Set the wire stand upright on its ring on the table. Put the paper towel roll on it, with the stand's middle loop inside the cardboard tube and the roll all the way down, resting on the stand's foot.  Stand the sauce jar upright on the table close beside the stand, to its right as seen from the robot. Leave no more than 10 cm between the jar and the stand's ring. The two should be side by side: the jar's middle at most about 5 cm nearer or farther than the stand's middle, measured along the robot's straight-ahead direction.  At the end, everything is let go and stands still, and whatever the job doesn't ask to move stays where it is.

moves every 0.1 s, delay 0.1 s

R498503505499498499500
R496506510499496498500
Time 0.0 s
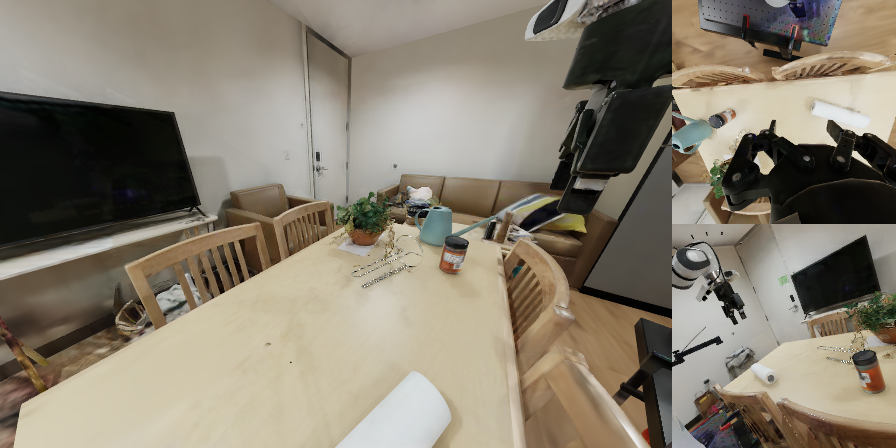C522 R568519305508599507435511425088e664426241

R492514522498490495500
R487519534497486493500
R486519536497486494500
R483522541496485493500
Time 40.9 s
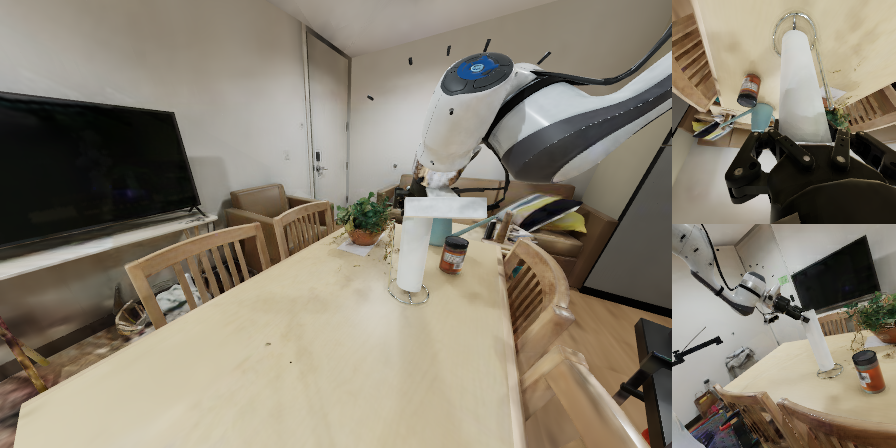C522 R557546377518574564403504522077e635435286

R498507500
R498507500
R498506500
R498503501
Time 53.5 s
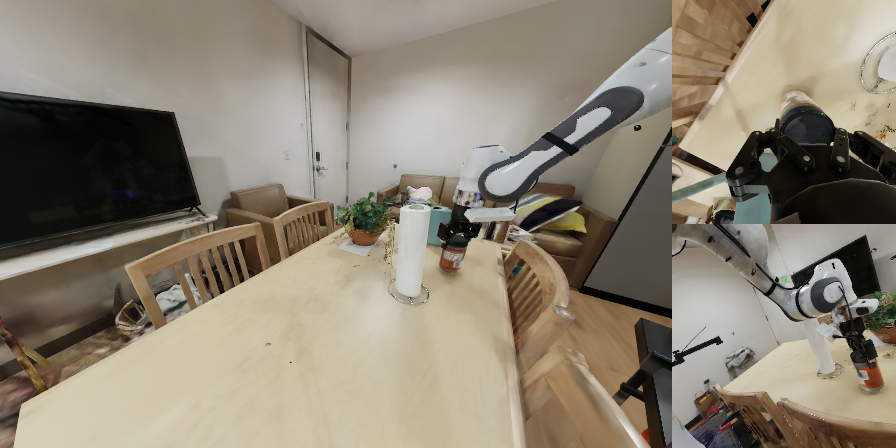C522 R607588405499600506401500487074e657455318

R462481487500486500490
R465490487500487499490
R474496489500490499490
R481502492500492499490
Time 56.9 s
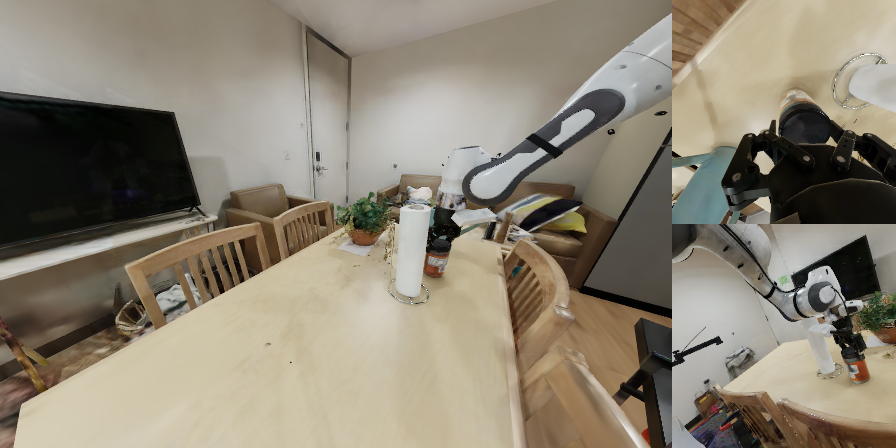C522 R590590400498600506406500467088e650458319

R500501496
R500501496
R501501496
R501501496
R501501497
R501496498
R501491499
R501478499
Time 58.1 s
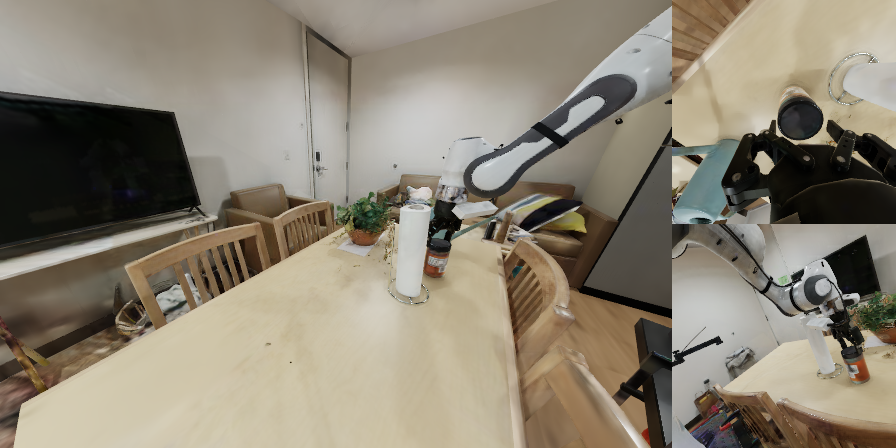C522 R589582401498600508405501467088e651454316

R505438492
R505451491497499500500
R504465492497498501500
R503481492497498501500
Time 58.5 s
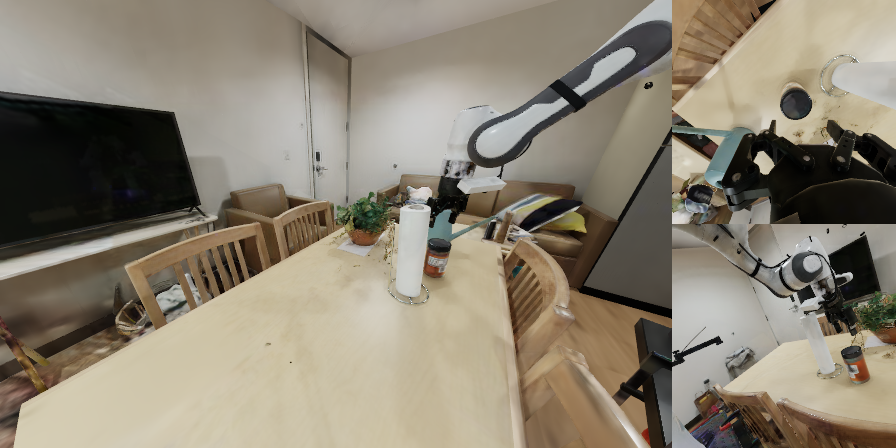C522 R590565401500600508405502469088e651446309

R503493493496498502500
R502498493496498502500
R501499494496498502500
R500499495497498502500
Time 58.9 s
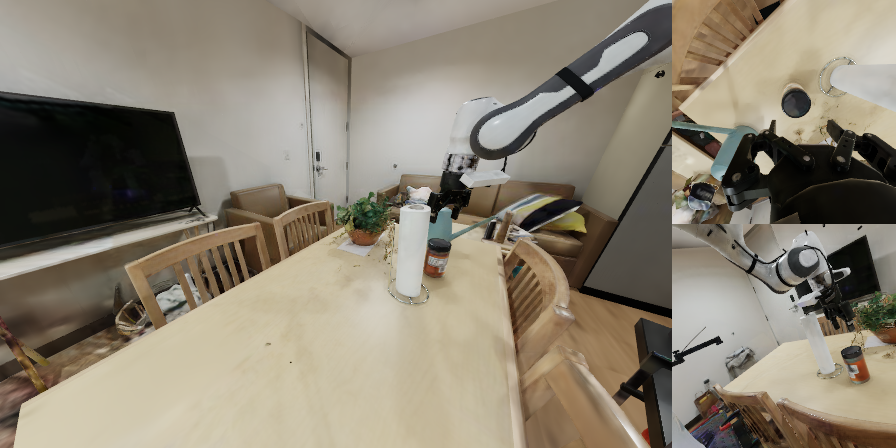C522 R590562400500600508405503469088e652444307

R500498496497498502500
R500498497497498502500
R501498498
hold
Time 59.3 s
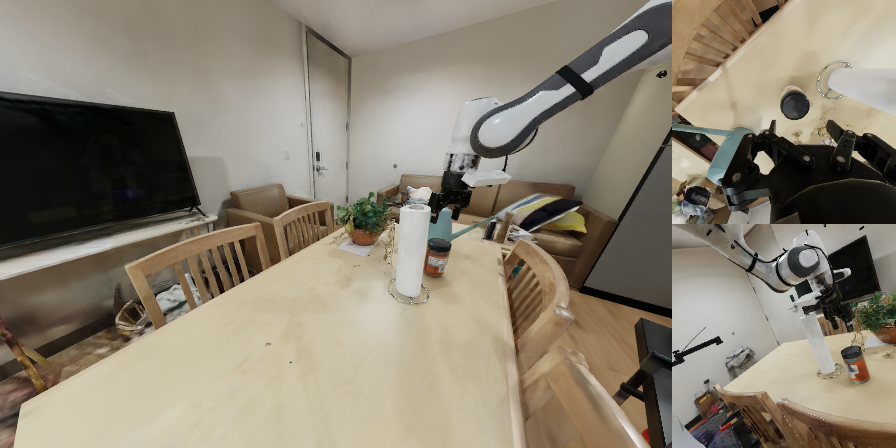C522 R590562399498600506406500467088e652444307

hold
hold
hold
hold
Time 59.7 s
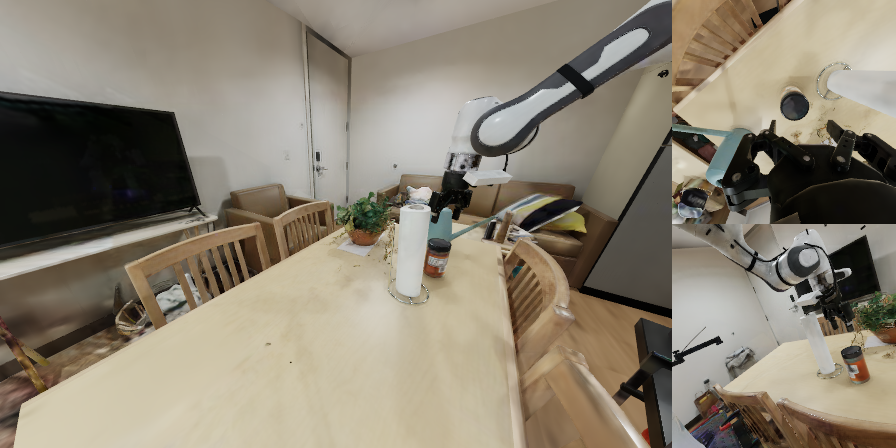C522 R591561399498600505406500467088e653444306

hold
hold
hold
hold
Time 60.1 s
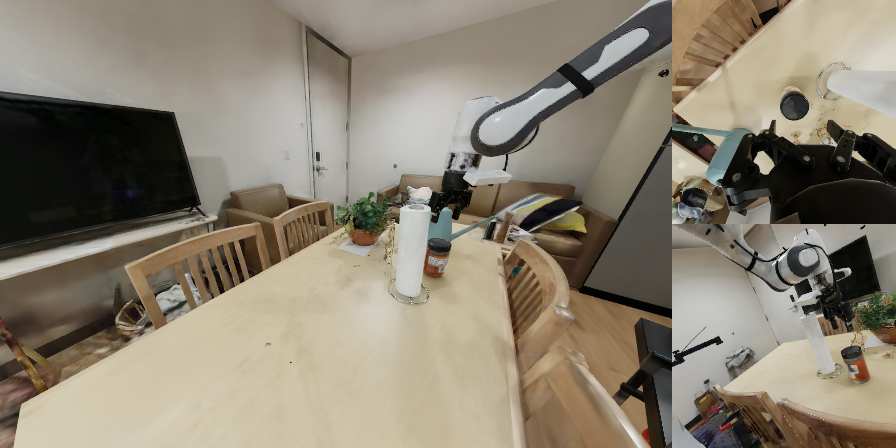C522 R590561399498600505406500467088e653444306

hold
hold
hold
hold
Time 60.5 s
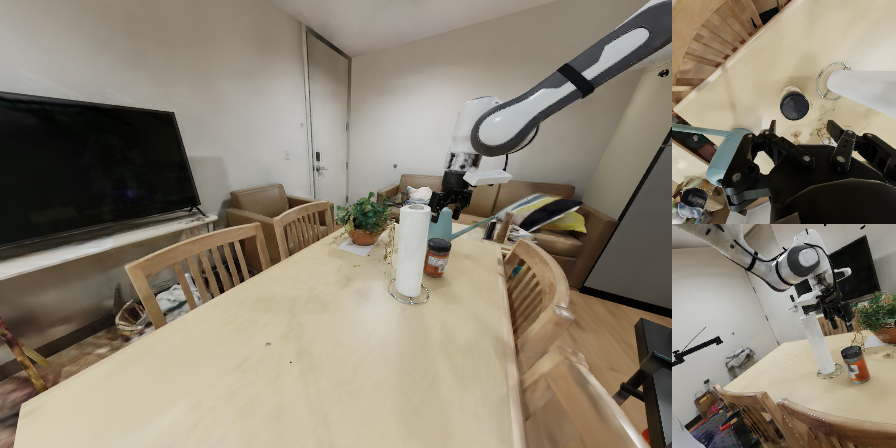C522 R590561399498600505406500467088e653444306

hold
hold
hold
hold
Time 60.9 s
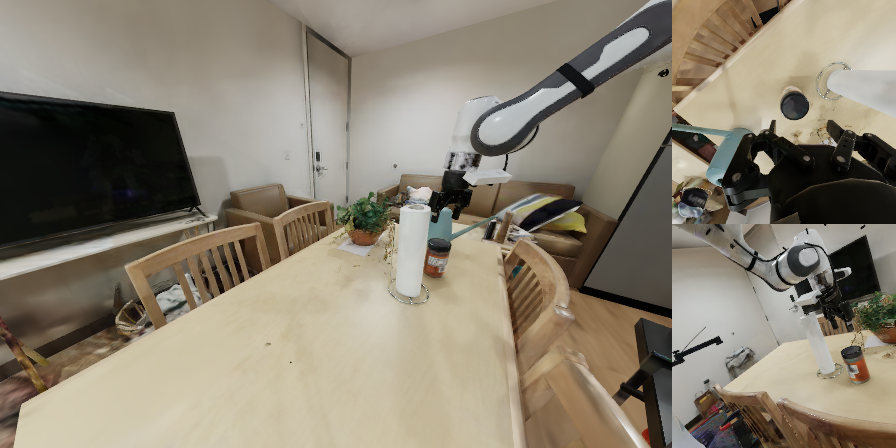C522 R591561399498600505406500467088e653444306

done
